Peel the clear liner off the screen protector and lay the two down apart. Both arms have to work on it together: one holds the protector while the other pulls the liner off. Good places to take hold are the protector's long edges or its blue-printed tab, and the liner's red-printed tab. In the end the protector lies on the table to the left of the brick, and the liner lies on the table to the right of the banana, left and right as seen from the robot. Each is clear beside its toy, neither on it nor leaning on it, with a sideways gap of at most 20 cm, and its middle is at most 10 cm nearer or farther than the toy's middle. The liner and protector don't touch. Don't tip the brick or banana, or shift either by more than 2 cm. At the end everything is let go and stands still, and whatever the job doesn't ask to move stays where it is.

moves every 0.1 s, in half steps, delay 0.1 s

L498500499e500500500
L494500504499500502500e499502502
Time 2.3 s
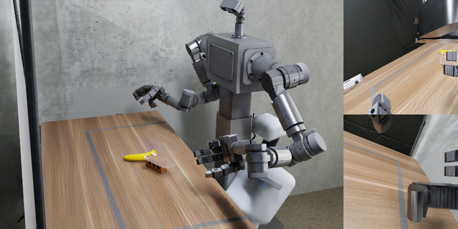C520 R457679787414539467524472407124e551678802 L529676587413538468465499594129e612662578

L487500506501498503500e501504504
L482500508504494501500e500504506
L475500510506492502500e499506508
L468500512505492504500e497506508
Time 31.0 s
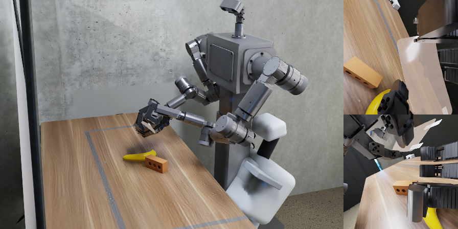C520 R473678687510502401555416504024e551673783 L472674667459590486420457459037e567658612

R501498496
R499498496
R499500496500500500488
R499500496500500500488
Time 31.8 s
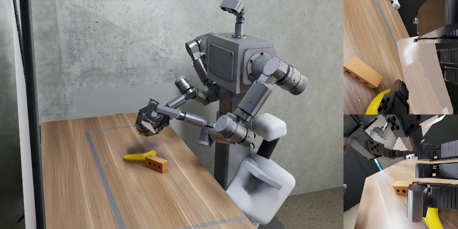C520 R473678686510502401555416504002e551673782 L472674667459590486420457459037e567658612

R498498499500500500496
hold
hold
hold
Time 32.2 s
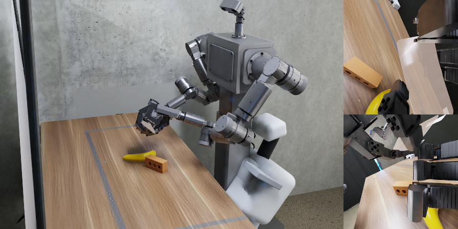C520 R473678686510502401555417504000e551672782 L472674667459590486420457459037e567658612

hold
hold
L500500500500500500513
L500500500500500500513
L500502500500500500511
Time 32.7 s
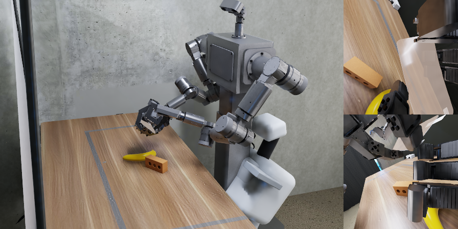C520 R473678686510502401555416504000e551672782 L472674667459590486420457459043e567658612

L500502500500500500508
L499500502499500496500
L499500504497498490500
L500500506498498489500
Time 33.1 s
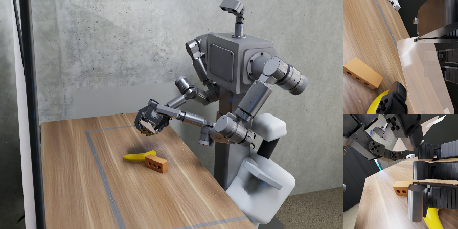C520 R473678686510502401555416504000e551672782 L472674666461591485419458458050e567658613

L500500506501498492500
L501500504501498492500
L501500504497498490500
L500500506498498489500
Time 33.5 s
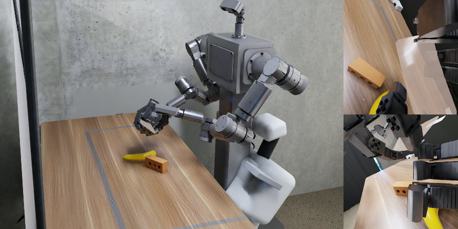C520 R473678686510502401555416504000e551672782 L472674667467593483417463457050e567658614

L499500504499500491500
L499500504501500492500
L501500504500498489500
L501500504498498489500
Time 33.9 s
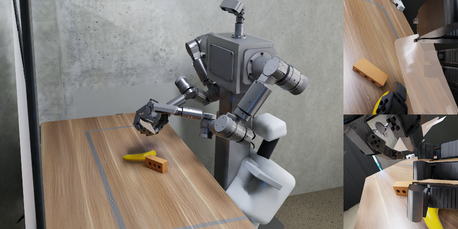C520 R473678686510502401555416504000e551672782 L472674668475595482415469456050e567658616

L500500506498500493500
hold
hold
hold
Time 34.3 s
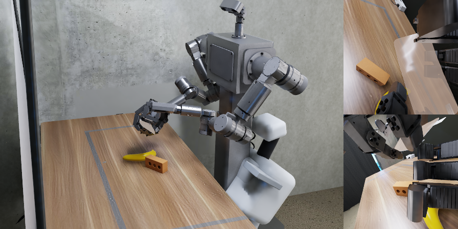C520 R473678686510502401555416504000e551672782 L472675669478596481415472457050e566658617

hold
L500502500503500499500
L499504502505502498500
L497504501504504495500
L498504499504504495500
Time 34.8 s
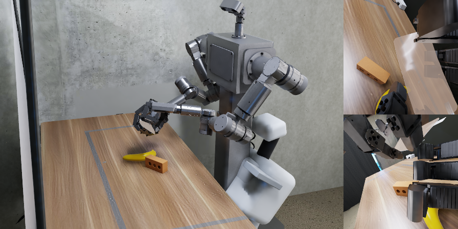C520 R473678686510502401555416504000e551672782 L472675669479596483414474457050e566658617

hold
L500502500502500501490
L500502500500500500490
L500500500500500500506
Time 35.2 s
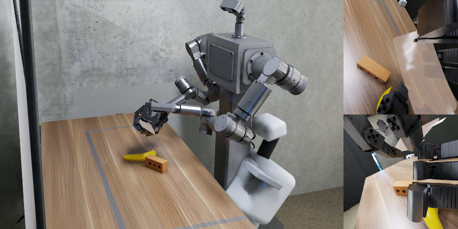C520 R473678686510502400555416504000e551672782 L472675670480597485413476458043e566658616

hold
hold
hold
L500500500500500500494
L500500500500500500494
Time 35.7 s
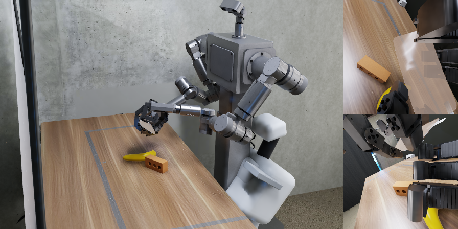C520 R473678686510502400555416504000e551672782 L472675670480597485413476458041e566658616

hold
L500500500500500500505
L500500500500500500505
L500500500500500500505
hold
L500500500500500500496
hold
R502500501
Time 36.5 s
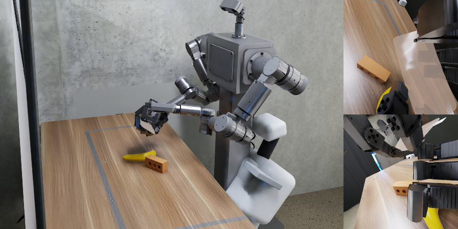C520 R473678686510502401555416504000e551672782 L472675670480597485413476458038e566658616

R502498501502502501500
R502496501504504499500
R502496501
R502496501e491502501
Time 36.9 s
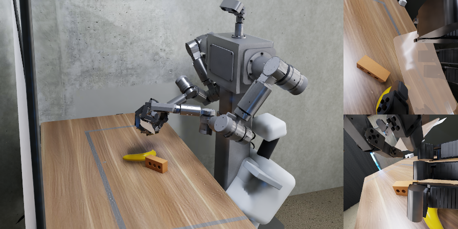C520 R473677686508504400555416501000e551672781 L472675670480597486413475458038e566658616

R502496501504502501500e489502500
R504496501
R504496501504502501500
R502496501504502501500
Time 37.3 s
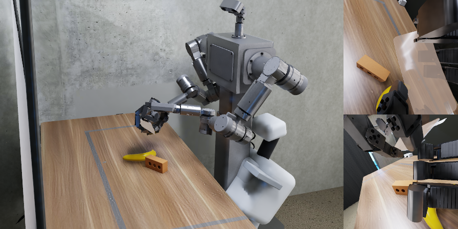C520 R473677687507506400555417499000e550672781 L472675670479597486413475458038e566658616

R502496501504502499500
hold
hold
hold
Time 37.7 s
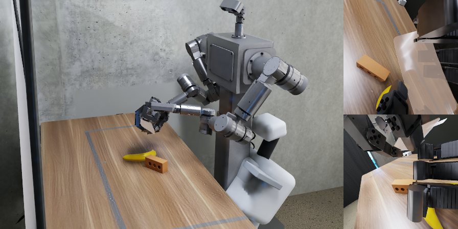C520 R474677687506509401555417496000e550671780 L472674670479597486413475458038e566658616

hold
L500500500500500500515
L500500500500500500515
L499502497500500500522
L498504499500500500509
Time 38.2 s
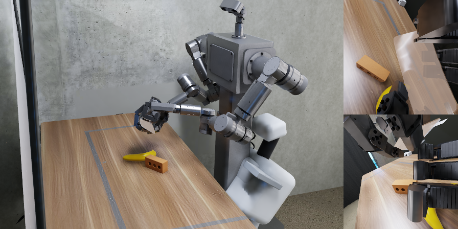C520 R474676687506509401555417496000e550671780 L472675670479597486413475458046e566658616

hold
L498504499
hold
L498504499
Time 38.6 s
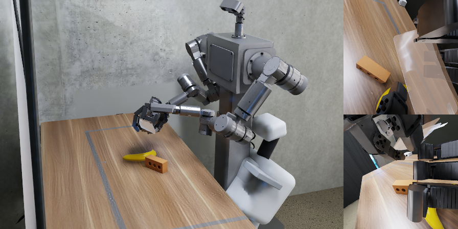C520 R474676686506508401555417496000e550671779 L472676669480597485413475458048e566658616

L497504501
hold
hold
hold
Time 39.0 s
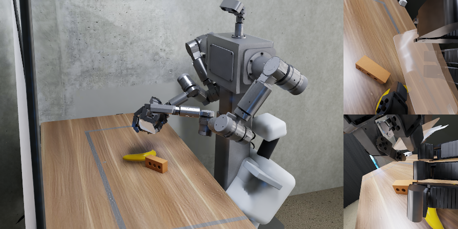C520 R474676686506508401555417496000e550671779 L471676669480597485413475458048e566658616

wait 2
L502498501502498494500
L502496501502498488500
L502494501503500486500
L502496501503500486500
L501496503503500491494
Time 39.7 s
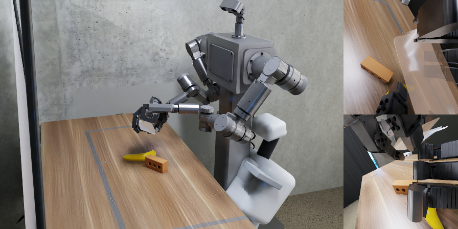C520 R474676686506508401555417496000e550671779 L472676669488598486411483457048e566657617

L501498503503500492494
L500500500501498496493
L500500500502500501494
hold
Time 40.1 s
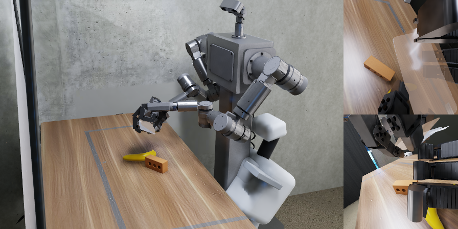C520 R474676686506508400555417497000e550671779 L472675669492599488411487456037e565657617

hold
hold
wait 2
L500500500500500500496
hold
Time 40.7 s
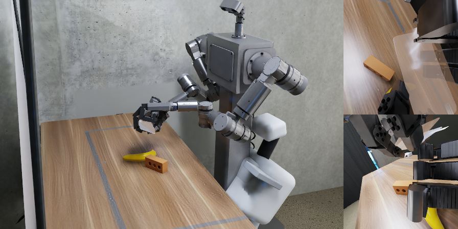C520 R474676686506508401555417497000e550671779 L472675669492599488411487456037e565657617

hold
L500500500500500500506
L500500500500500500505
L502500501500500500505
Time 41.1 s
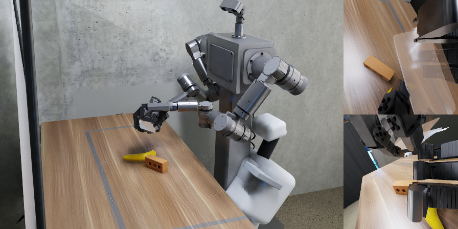C520 R474676686506508401555417497000e550671780 L472675669492599488411487456034e565657617

R502496501501502504500 L500500500500500500505
R501492503500502506500 L500500500500500500505
R499492504500502506500 L500500500498500499505
R499492502502500507500 L500500500500500500505
R501490503502500507500 L500500500500500500505
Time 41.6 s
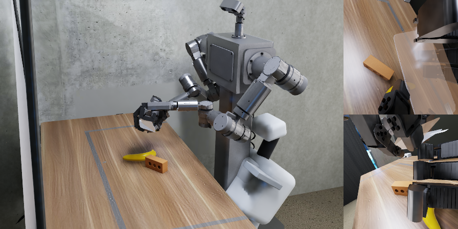C520 R474675687505509401559419495000e551672780 L472675670491599489411487457033e565657617

R501490503500502506500 L500500500498500499505
R501494503
hold
hold
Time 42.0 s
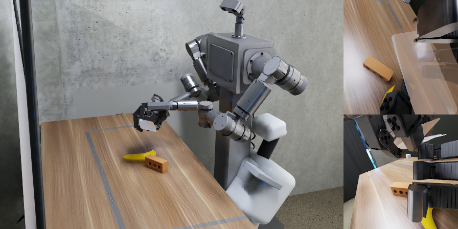C520 R475673687504510401561421495000e551672780 L472675669491599487411487457031e565657617

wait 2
R499500502
R499500504
R499500504
R499502504
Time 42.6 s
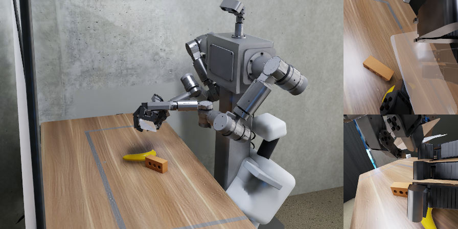C520 R475673687504509401562421495000e551672781 L472675670491599487411487457031e565657617

R499502504
hold
R499502502
R499502504
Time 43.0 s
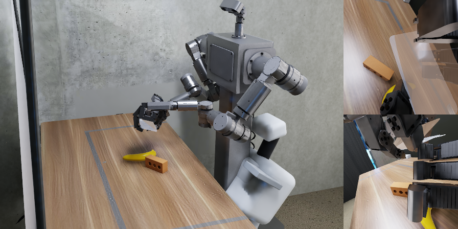C520 R474673688504509401562421495000e551672781 L472675670492599487411487457031e565657617

hold
Re510498497
Re510498497
hold
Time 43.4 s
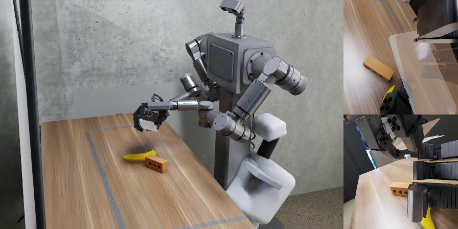C520 R474673688504509400561421496000e552672781 L472675670492599487411487457031e565657617

hold
hold
R501500504 L501500496
R499500508 L503500492
R496498516 L504498482
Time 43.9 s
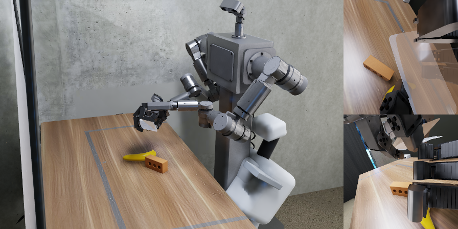C520 R474673689504509401562421495000e552672782 L472675669492599487411487457031e565657616

R496496524 L504498476
R495496526 L505500474
R494498528 L506500472
R494500528 L506498472
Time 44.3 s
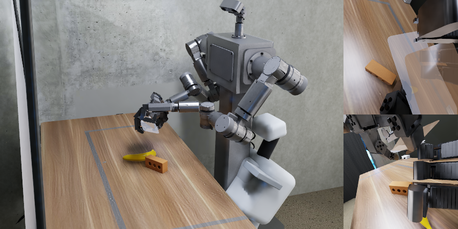C520 R473672694504509400562421496000e553673785 L473675665492599487411487457031e566657612

R495500526e519500511 L505498474
R495500526e523500508 L506500477
R494498528 L507500475
R492498527 L507498475
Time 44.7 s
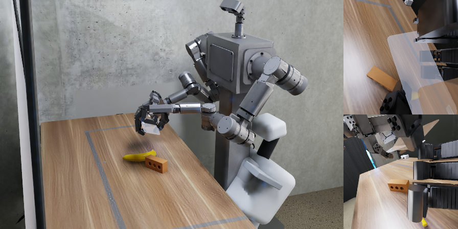C520 R472672700504509400561421495000e555674788 L475675659492599487411487457031e567657607

R492498527 L504498476
R497500520e518498504 L502500482
R496502518504500495500e518494492 L505500481503498499500
R493504521508500490500 L509502476
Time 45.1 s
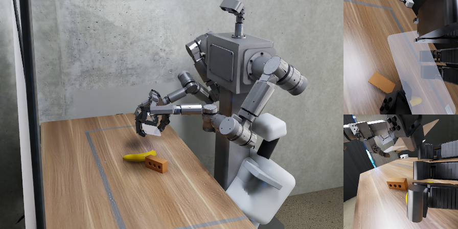C520 R471673705504510401561421495000e556675790 L476675655492599487411487457031e569656603

R490504522508502490500 L510504474503498499500
R492504523506502489500 L510504472
R493504521506502489500 L509502476503498499500
R491506518508502490500 L511506476
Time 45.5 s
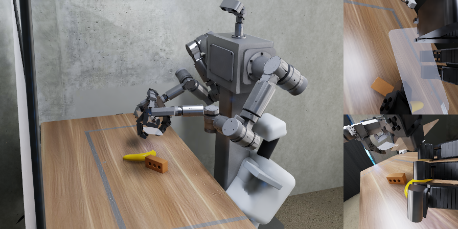C520 R469674709505516401555417489000e556674788 L477675649493599489411488455031e571656598

R489510517508500490500 L513508477503498499500
R487510519506500489500 L515510476
R487510519506502489500 L514510478503498499500
R489510517508502490500 L512508479
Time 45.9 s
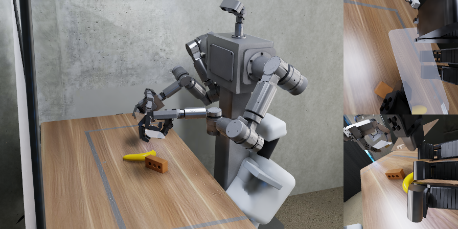C520 R467676713505521402548414484000e553673785 L480676644494599491412490454031e574656594

R489512517508502490500 L512510479503496499500
R488512515508502490500e464502500 L514512479
R488512515508500490500e458504504 L514514478
R488514515508500490500 L514512478503498499500
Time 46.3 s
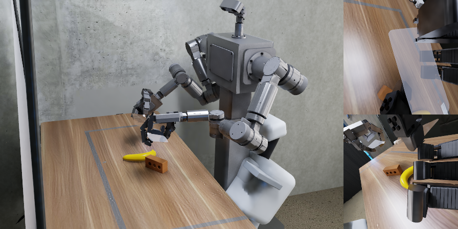C520 R464679717506527404540411478000e547673783 L483679639495600492413492451031e577656590

R488514515508502490500 L514512479
R489514513507502492500 L513512481501498498500
R489514513505500491500e465500502 L513514481503498499500
R489514513508500490500e458500504 L513516481
